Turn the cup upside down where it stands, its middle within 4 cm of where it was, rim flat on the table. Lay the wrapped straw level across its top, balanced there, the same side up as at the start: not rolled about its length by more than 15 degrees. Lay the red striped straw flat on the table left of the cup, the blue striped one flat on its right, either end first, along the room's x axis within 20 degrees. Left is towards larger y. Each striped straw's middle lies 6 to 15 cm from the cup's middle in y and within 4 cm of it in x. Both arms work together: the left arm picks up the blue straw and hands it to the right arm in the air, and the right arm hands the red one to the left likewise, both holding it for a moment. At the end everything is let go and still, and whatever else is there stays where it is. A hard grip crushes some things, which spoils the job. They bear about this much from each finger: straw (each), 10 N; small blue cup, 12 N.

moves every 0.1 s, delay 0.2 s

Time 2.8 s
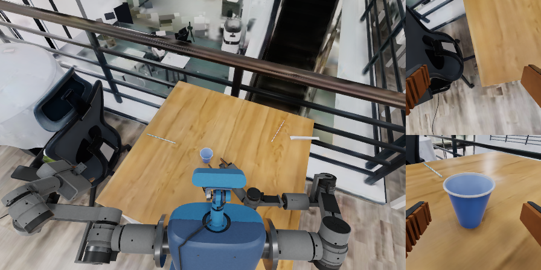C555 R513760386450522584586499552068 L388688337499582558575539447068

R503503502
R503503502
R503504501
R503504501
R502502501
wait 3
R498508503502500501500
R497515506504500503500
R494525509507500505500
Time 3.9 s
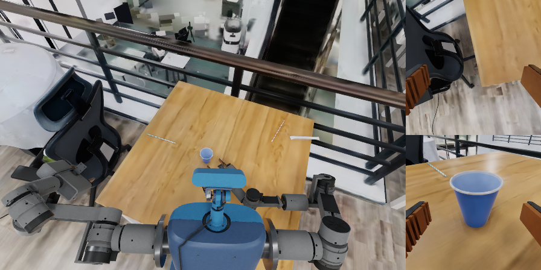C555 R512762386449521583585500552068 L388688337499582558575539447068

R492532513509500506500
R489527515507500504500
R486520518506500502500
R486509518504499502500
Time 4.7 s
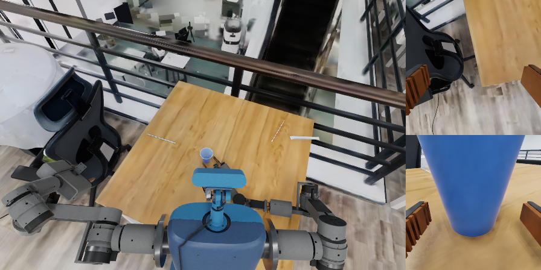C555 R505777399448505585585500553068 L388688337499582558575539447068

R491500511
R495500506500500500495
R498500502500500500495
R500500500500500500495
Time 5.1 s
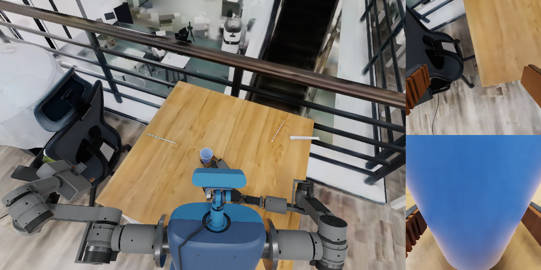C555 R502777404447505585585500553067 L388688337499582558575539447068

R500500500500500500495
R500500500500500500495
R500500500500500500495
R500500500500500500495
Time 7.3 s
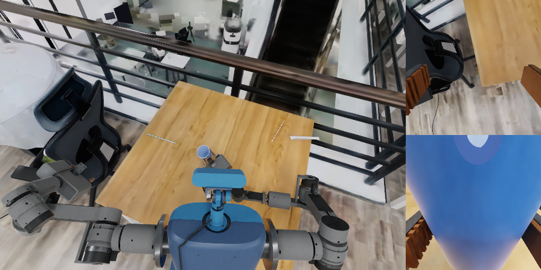C555 R501764404447505585573451548053 L388688337499582558575539447068

R500493501526498462500
R500495500526497462500
R500497500526497461500
R500497500525497461500
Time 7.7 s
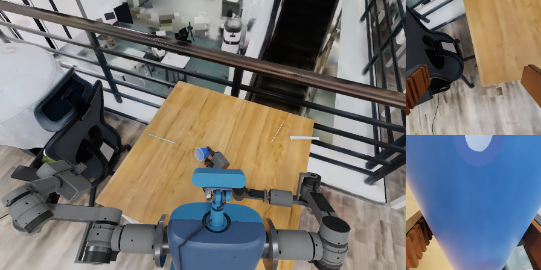C555 R502760404447505584525406521053 L388688337499582558575539447068

R500498500525497461500
R500499501526497462500
R500500500526497462500
R500500500526498462500
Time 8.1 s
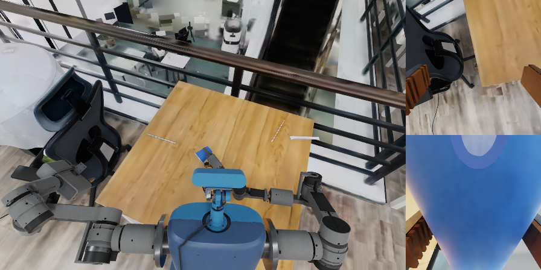C555 R502759404446506584465408484053 L388688337499582558575539447068

R500500500525498462500
R500501500524497463500
R500501500520497470500
R500501500517498475500
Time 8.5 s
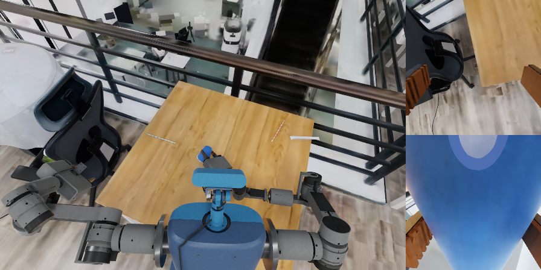C555 R502758404447506584422457454053 L388688337499582558575539447068

R500501500512499482500
R500501500508499488500
R500501500504500494500
hold
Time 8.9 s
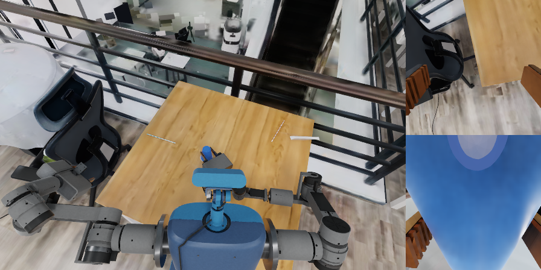C555 R502758404446506584416496447053 L388688337499582558575539447068

hold
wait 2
R500506501
R499513502
R498518502
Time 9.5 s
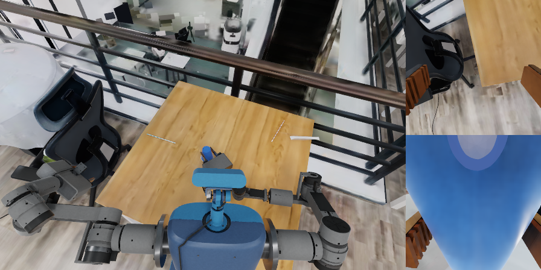C555 R502759404447506585415500447053 L388688337499582558575539447068

R498519502
R499514501
R499509500
R499506499
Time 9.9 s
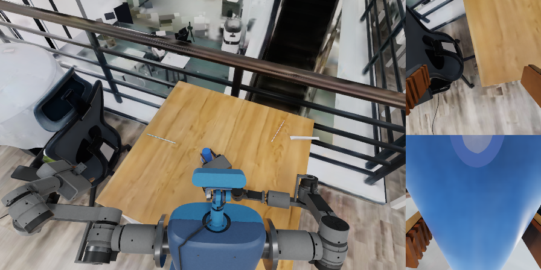C555 R502766406447506585415500447053 L388688337499582558575539447068

R500505499
R500503500500500500514
R500501500500500500514
R500500500500500500505
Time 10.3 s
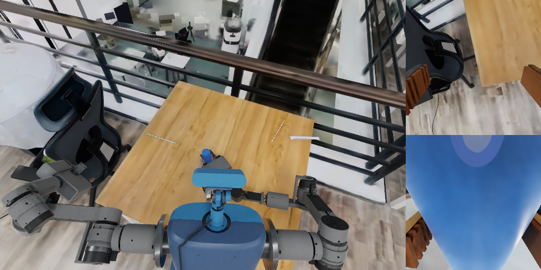C555 R502768406447506585415500447058 L388688337499582558575539447068

hold
hold
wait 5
R503494495 L503505507499497497460
R506487490 L506510514499494495460
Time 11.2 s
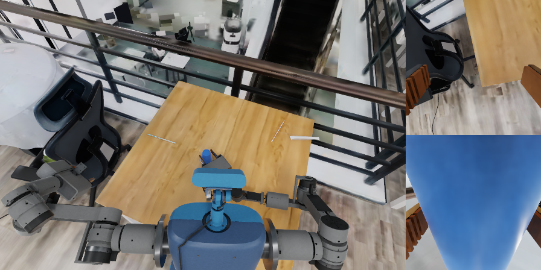C555 R502768406447506585415500447067 L388688337499582558575539447068

R512478484 L511517525498489492473
R516472479 L514522533497485489485
R515474482486500508500 L516527542496482487494
R513476485473499516500 L517530548496479486500
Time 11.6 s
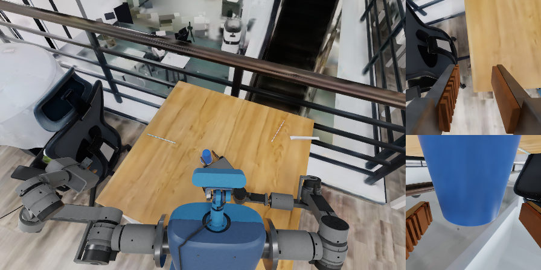C555 R504762399447506584415500447067 L391693345500583556585529457021

R509482492467499520500 L517533549497480489500
R506490498464500521500 L516535548497481492500
R504491500464502519460 L518538545497483495500
R503491499465503518460 L520541541497485498500
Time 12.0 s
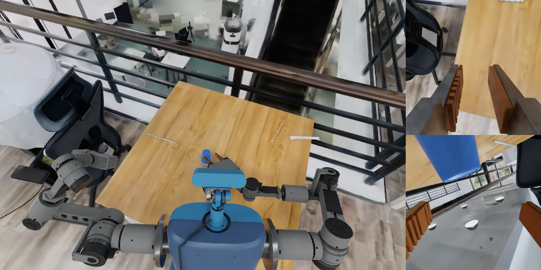C555 R508754394442525577422458454067 L399706364499586551598510484018

R504491499465506517475 L524543536498489501500
R504492500465507514486 L528545533498492503500
R503492499465509512494 L529545533499492503500
R503491499464512512500 L528543535499491502500
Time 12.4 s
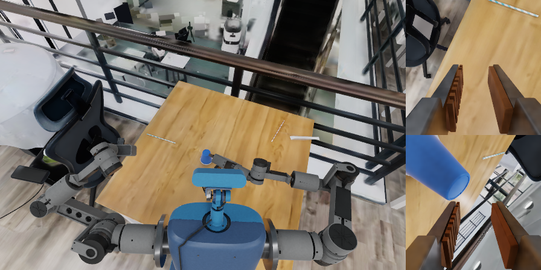C555 R510752392436546562437423491021 L409723381491587548600508505018

R503491498462514510500 L526541538499491500500
R503492498460516509500 L525541541500491499500
R502491497460518507500 L524540542501491499500
R502491497460519505500 L525539542500491499500
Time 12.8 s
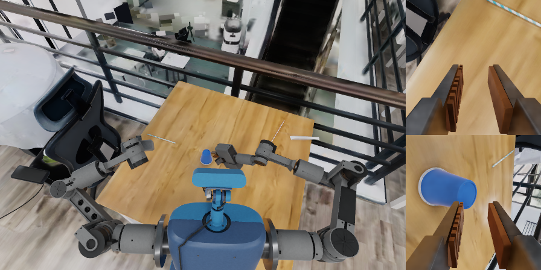C555 R512749392436564543455424546018 L421741397483588545598509520018

R501491496462520502500 L524539542500492498500
R501491496463521499500 L524539542501493498500
R501493496469518497500 L524538541501493498500
R500494496474516497500 L524538540500494498500
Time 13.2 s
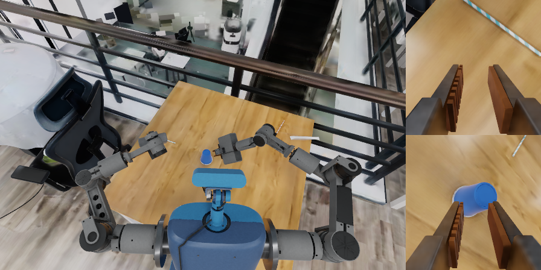C555 R513746391441578520482463591018 L431757415480588544594506533018

R500496497482511498500 L521533534500496498500
R500497497489507498500 L518529529500497498500
R500499499494503499500 L511523517
R499499499 L506518507
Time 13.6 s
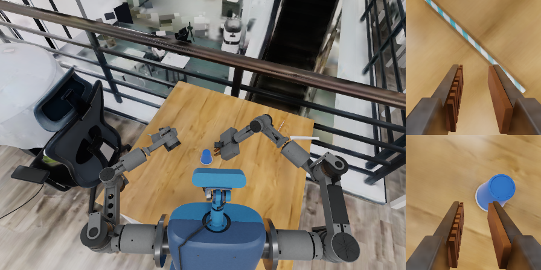C555 R514744390446584504501496600018 L440771431479588542591502541018

L502509502
L501502500
hold
hold
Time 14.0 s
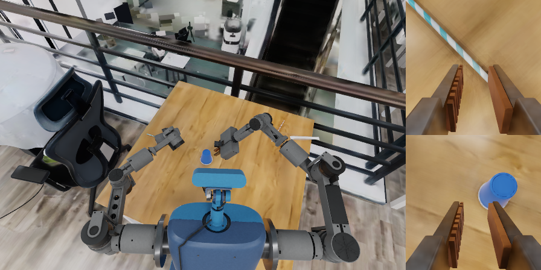C555 R514743390446584502503500600018 L443777434479588542591502542018

hold
L503500509
L506501517499500499500
L508505518498500498500
L508509517498500498500
L506510509
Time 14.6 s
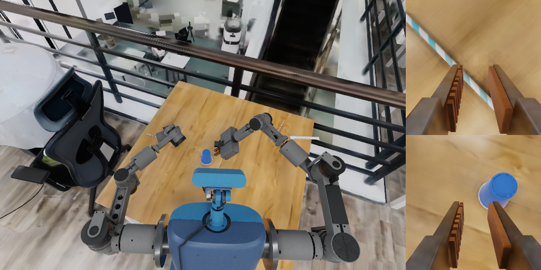C555 R514743390446584502503500600018 L444778438480589541591502541018

L505510501
L500507498499500500500
L498503496497501499500
L497501488496502498500
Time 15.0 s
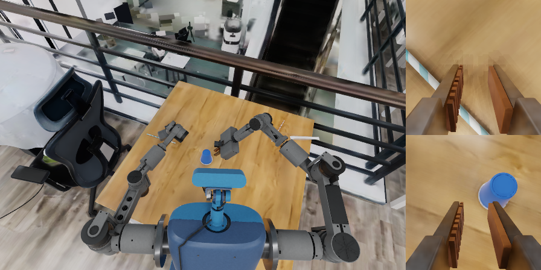C555 R514743390446584502503500600018 L446782442481590540591501541018

L497500480495503497500
L493501475496505499500
L493502472499505500500
L494494480500503500500
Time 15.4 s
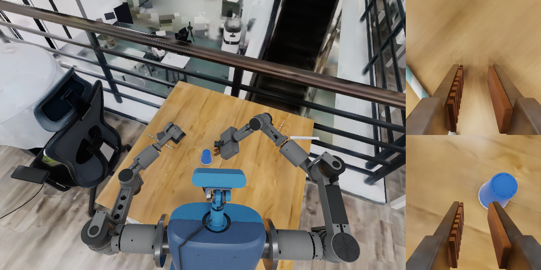C555 R514743390446584502503500600018 L446783436485592535593501537018

L495486488
L493486493502487502500
L488489495504473503500
L489494495504472503500
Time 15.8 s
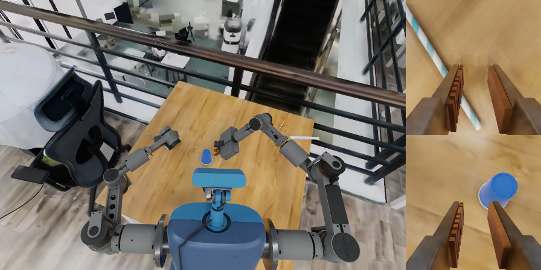C555 R514743390446584502503500600018 L443780428485592535593501538018

L489498494504473503500
L493503496502481503500
L497506498501490502500
L499504499501496500500
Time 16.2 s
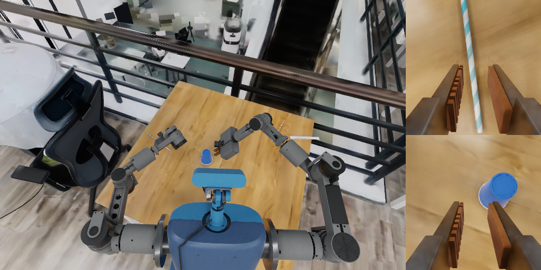C555 R514743390446584502503500600018 L438777426468589531570501571018

hold
hold
hold
hold
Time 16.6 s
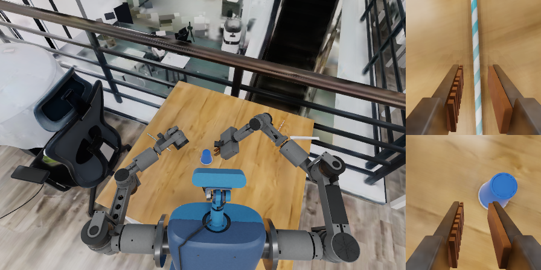C555 R514743390446584502503500600018 L437778426465589530566501575018

L499505501500498500500
L498509503500495500500
L499509502500497500500
L501508501
L500505500
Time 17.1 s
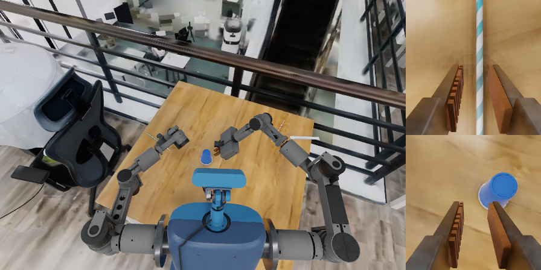C555 R514743390446584502503500600018 L436781426464589528563501578018

L500503500
L500501500
hold
L500499500500500500488
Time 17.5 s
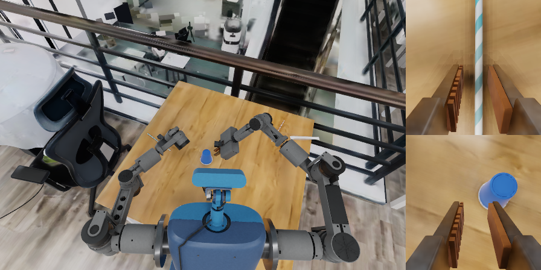C555 R514743390446584502503500600018 L436782427464589528563501578018

L500499500500500500488
hold
hold
hold
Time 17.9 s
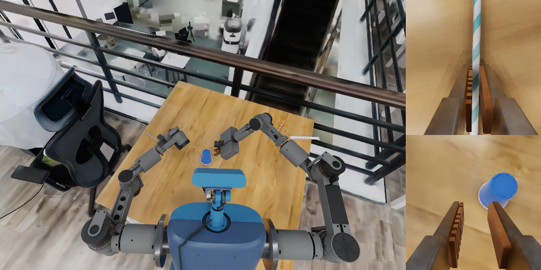C555 R514743390446584502503500600018 L436782426463589528563502578004

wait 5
L502492499
L504484498
L512476494497510499500
L519470491493519498500
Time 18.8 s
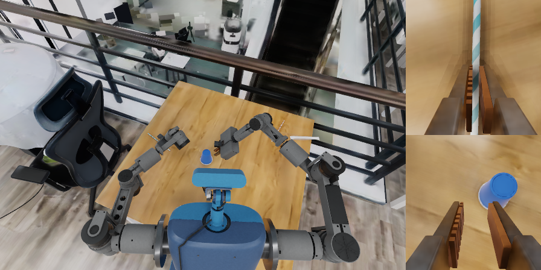C555 R514743390446584502503500600018 L437781426464589528563501578004

L526472488490530497500
L533475486488539496500
L535476485488542495500
L536477484489543495500
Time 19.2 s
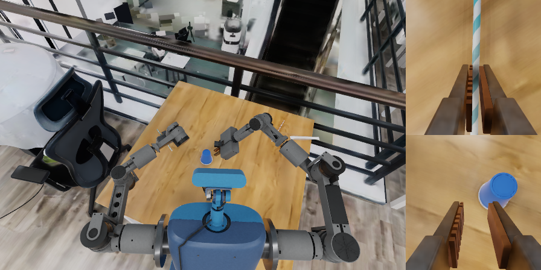C555 R514743390446584502503500600018 L447769421477593527587507549004

L536478483493543495500
L537479481495543494500
L536482480497544493500
L536484480499544492500
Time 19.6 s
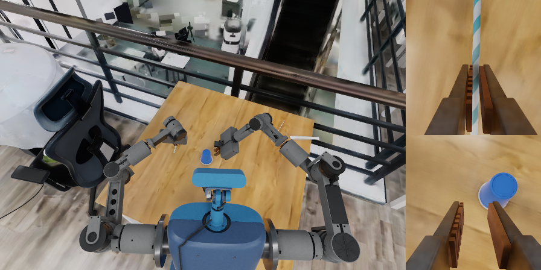C555 R514743390446584502503500600018 L462760413499598521599504484004

L535486479501544492500
L535487477503544491500
L534489476505542491500
L533491476507541490500
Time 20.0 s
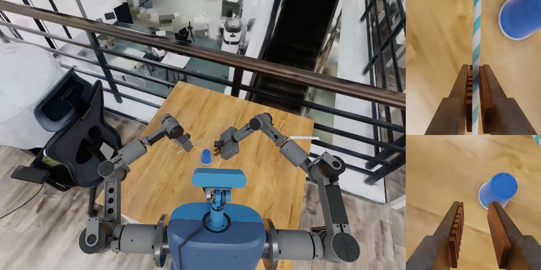C555 R514743390446584502503500600018 L477754403523597512565494424004

L528493480507535491500
L523494483507528492500
L516496487505520494500
L510497491503513496500
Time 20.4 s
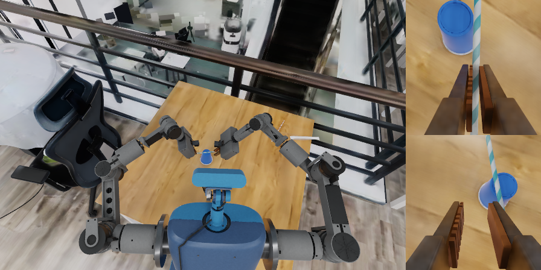C555 R514743390446584502503500600018 L489750394541591502512497401004

L505499496501506498500
hold
hold
hold
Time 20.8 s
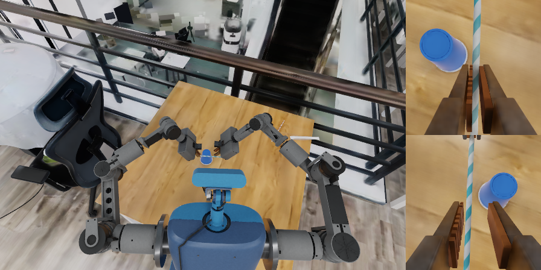C555 R514743390446584502503500600018 L493749390546589499496501400004

hold
R498505498500502500500
R495511496
R493512496501501500500
R492512496500501500500
R494510498
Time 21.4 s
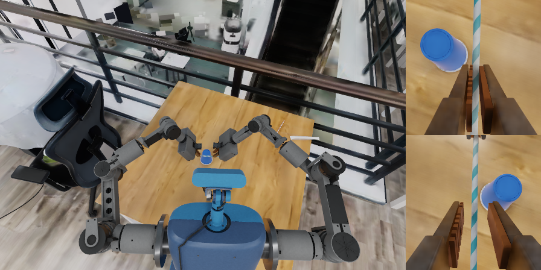C555 R512745389446584503505499600018 L493749391546589499496501400004

R496508500
R498504501500500500488
R499501500500500500488
hold
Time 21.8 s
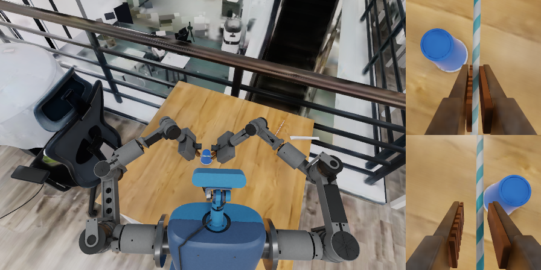C555 R510749388446584503505500600013 L493749390546589499496501400004

hold
hold
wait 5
L500500500500500500513
L500500500500500500513
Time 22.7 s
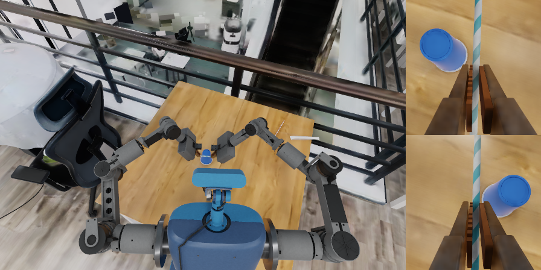C555 R510749389446584503506500600005 L493749390546589498496501400004

L500500500500500500505
hold
hold
hold
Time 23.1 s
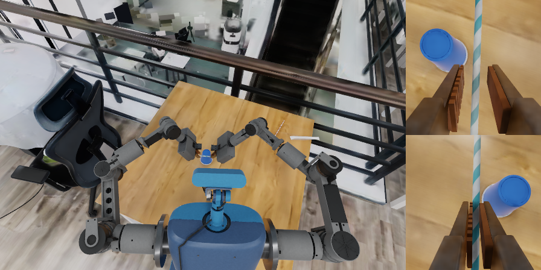C555 R510749389446584503506500600005 L493749390546589498496501400017

L498493500
L496485500
L488480500
L480478500
R502497500499506499500 L473482501
R504495500498512497500 L470488501
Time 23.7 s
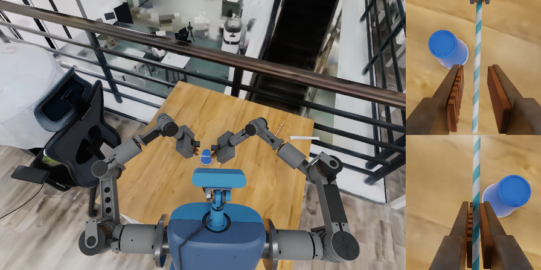C555 R510749389446584503506500600005 L490743391546589499496501400017

R507491499497520495500 L477493501
R508488498496526494500 L484495501
R511489498496532493500 L492498500
R513491498496538493500 L498499500
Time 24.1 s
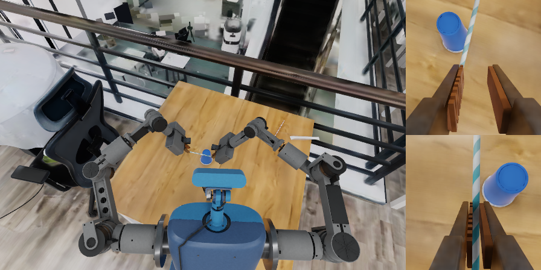C555 R512747388452587511530504595005 L479738392546589499496501400017

R513497498498540495500
R513503497500540496500
R513514496502540498500
R512522496504540499500
